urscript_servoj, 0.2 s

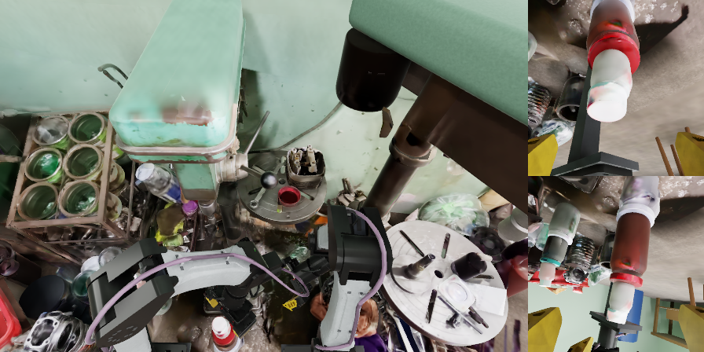R joints -3 115 42 -41 -43 41, 187 -116 340, -26 70 -66, -83 -51 -21, 83. L joints -59 103 59 -67 5 -14, 98 29 404, -26 25 -93, -69 -72 0, 82. Camera -58 -57 1175, 63 -1 -77, 1 -100 2
servoj([-0.0523, 2.0105, 0.7344, -0.7114, -0.7542, 0.7073]) # right
rq_move(32) # right
servoj([-1.0259, 1.7981, 1.0374, -1.1663, 0.0918, -0.2470]) # left
rq_move(33) # left

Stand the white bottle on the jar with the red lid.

rq_move(30) # right
servoj([-1.0145, 1.7772, 1.0558, -1.1836, 0.0841, -0.2295]) # left
rq_move(32) # left
